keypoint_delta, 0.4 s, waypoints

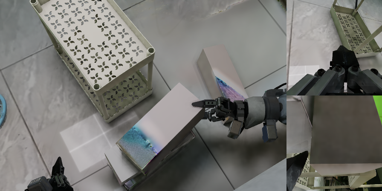R 132 969 305, -100 0 0, 0 -100 -1, 101. L -227 966 163, -7 46 89, 87 -40 28, 0. Camera 1185, 0 94 34, 100 0 0

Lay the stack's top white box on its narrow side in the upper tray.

R500500501500499500501499500 L494500502495502498494501498
